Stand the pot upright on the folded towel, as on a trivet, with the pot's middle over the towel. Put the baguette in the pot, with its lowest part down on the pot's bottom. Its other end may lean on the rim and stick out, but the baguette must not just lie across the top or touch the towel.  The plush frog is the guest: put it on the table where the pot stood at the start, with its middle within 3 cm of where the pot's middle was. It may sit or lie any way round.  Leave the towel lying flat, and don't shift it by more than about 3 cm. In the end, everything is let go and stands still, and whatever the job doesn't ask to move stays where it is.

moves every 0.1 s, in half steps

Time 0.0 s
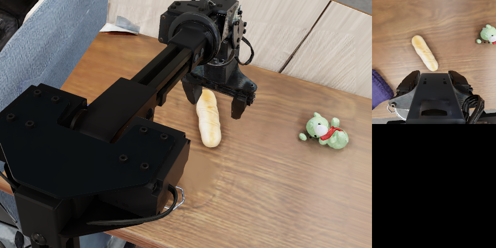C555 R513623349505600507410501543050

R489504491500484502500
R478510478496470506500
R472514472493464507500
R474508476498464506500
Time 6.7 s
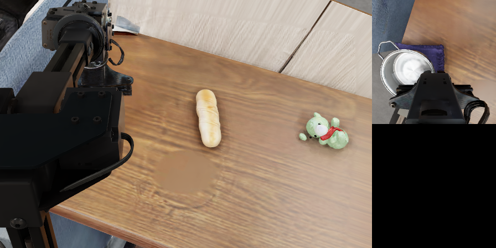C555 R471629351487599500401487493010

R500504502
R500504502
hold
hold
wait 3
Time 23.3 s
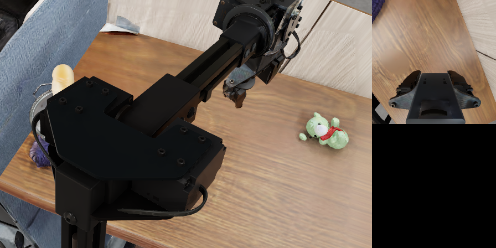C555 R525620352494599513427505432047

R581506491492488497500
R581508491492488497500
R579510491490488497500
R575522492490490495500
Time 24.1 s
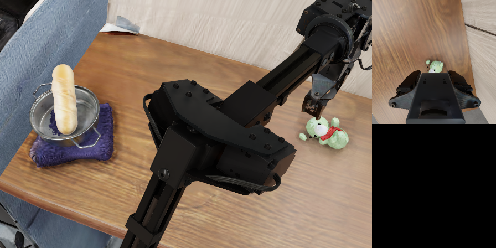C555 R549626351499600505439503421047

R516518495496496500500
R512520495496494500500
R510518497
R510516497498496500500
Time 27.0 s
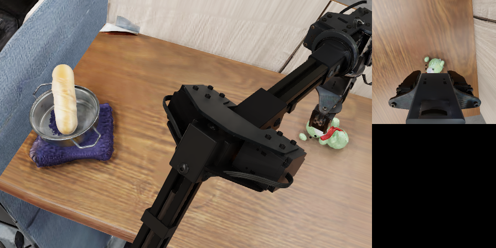C555 R552632350499600501444500417047

R506528495
R508538495
R507550491498502502500
R503544492
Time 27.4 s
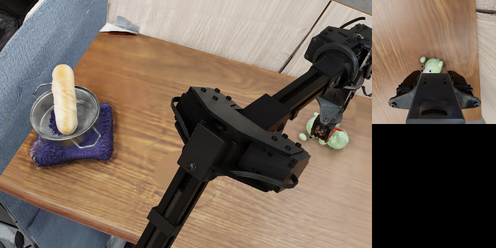C555 R554639350500600502444501417047

R500536494
R500524496
R498518498
R500510498500502500460
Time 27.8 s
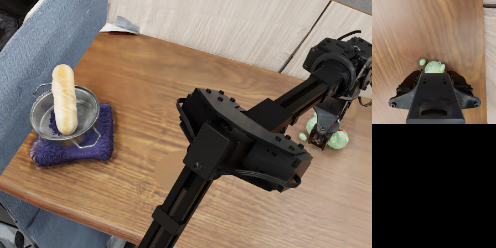C555 R554643350500600501443501417041

R500506498500502500460
R498504498500500502467
R500502498500500502471
R500502498500500500471
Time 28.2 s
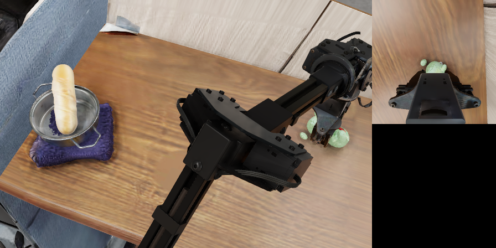C555 R554643350500600502443501418031

R498504498498500502471
R498474498
R498444498
R465432489
R433428480
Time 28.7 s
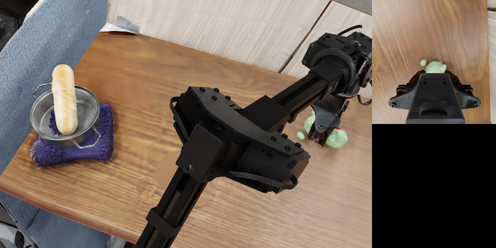C555 R551638346497600498443496418031

R419440479
R427462484506500495490
R423478488
R446484494
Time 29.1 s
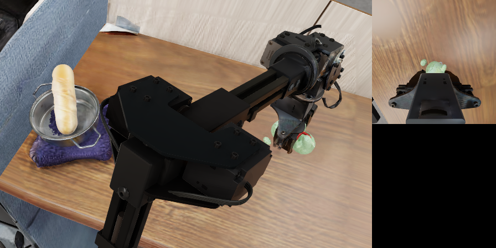C555 R537633341497600499442497419031

R448484494
R437488487
R423488484
R446486494
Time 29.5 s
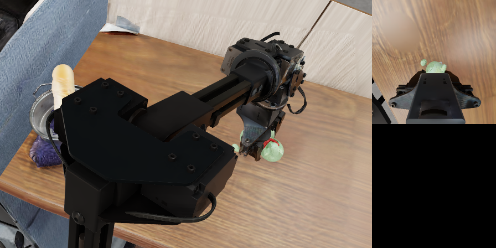C555 R526633338498600498441497419031

R447488492
R437490487
R425490484
R446488494
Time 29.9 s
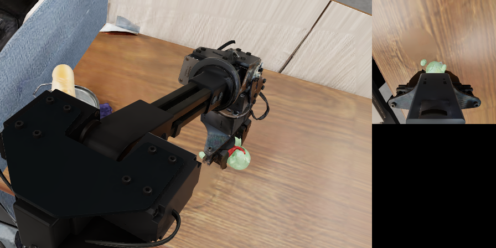C555 R515633335498600498441497419031

R445490491
R435492487
R423490484
R447490492
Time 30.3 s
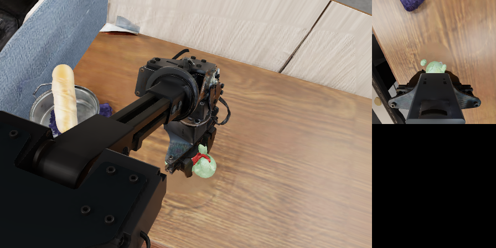C555 R503633332498600498441497419031

R447496492
R443502487
R439502485
R449500490
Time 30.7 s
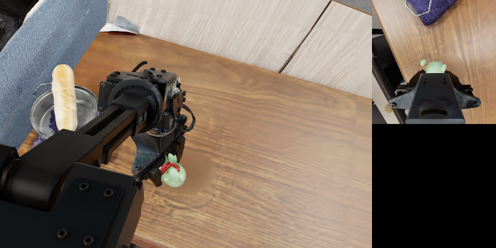C555 R494634329499600498441498419031

R464496495
R472502498
R478508498
R480510496
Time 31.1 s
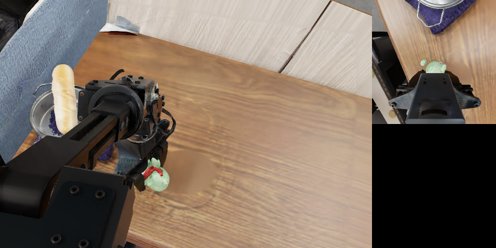C555 R489635328499600499442499419031

R484508497
R484508495
R484508497
R486508497
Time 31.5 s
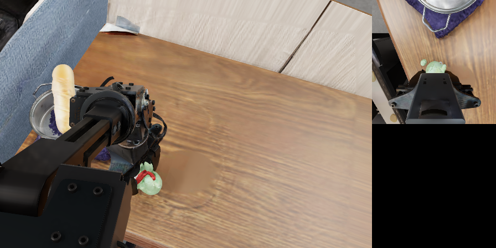C555 R487637328499600500442500419031

R486508497
R490504497
R494500500
hold
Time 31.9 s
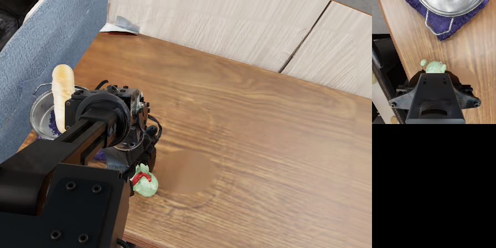C555 R485637327499600501442500419031

hold
R496512500
R494522500
R494530496
R494532496
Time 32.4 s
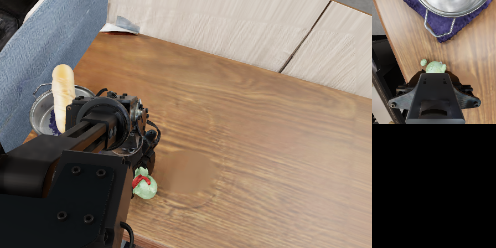C555 R485641328499600502442501419031

R496524496
R496518496
R496510498498500502521
R498504498498500500521
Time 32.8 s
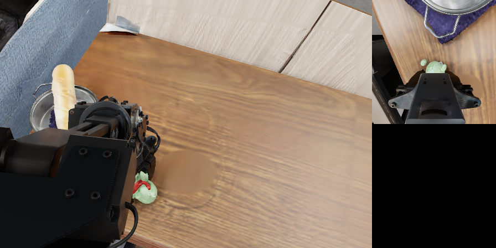C555 R485644328499600501442501419040

R498502498498500500517
hold
hold
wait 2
R498480500
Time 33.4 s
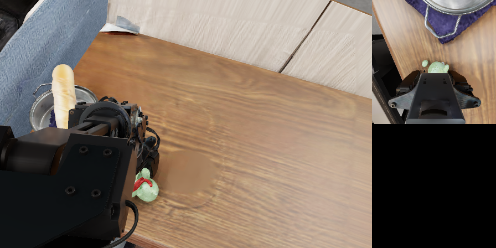C555 R485644327499600500442500419050

R498456500
R500428502
R499410508506500500500
R499416510508500501500
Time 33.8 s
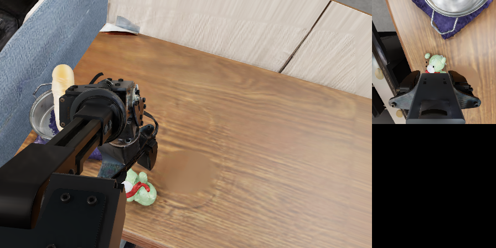C555 R485633326500600496442497419050

R499426508508500501500
R498456506506500500500
R498478504506500500500
R498490502
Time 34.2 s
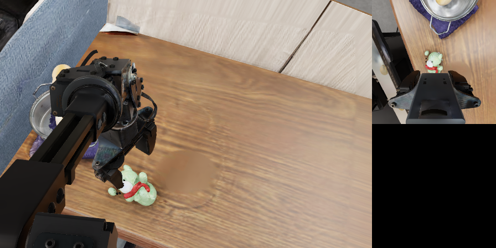C555 R485626327500600498442499419050

R498492502
R498492500
R498492502
R498492502
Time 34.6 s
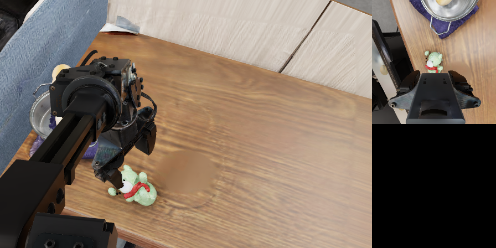C555 R485626327500600498442499418050

R498492502
R500492500
R498492502
R498492502
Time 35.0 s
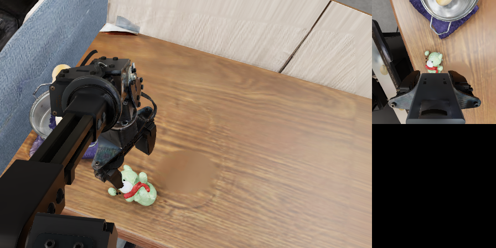C555 R485626327500600498442499418050

R498492502
R500492500
R500492502
R498492502
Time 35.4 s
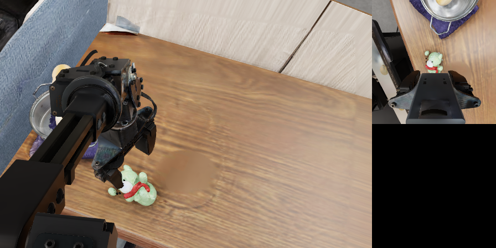C555 R485626327500600498442499418050

R498492500
R498492500
R498492502
R498492502
R500494500
R500492500
R498492502
R498492502
R500492502
R500494500
R498492500
R498492502
R498492502
R500492502
R500492500
R498492500
R498492502
R498492502
R500492500
R500494500
done
